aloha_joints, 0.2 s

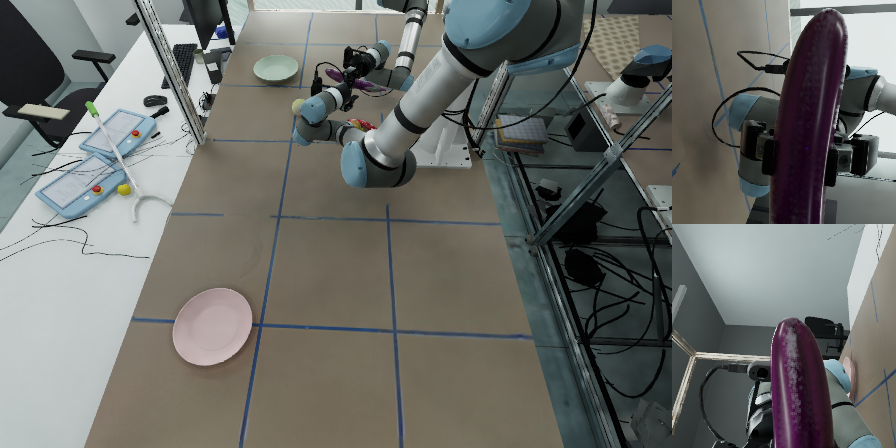R joints 14 -70 85 30 69 95, 372 -84 245, 51 86 8, 8 4 -100, 34. L joints -35 -144 -55 -214 -146 -116, 327 -53 248, -49 -84 -23, -7 -23 97, 84. Camera 369 1114 1016, 2 -56 -83, -100 -3 0
[-0.607, -2.519, -0.952, -3.735, -2.543, -2.026, 0.96, 0.252, -1.230, 1.480, 0.531, 1.196, 1.656, 0.39]

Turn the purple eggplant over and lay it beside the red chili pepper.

[-0.634, -2.510, -0.938, -3.787, -2.559, -2.063, 1.00, 0.242, -1.286, 1.543, 0.446, 1.201, 1.681, 0.00]
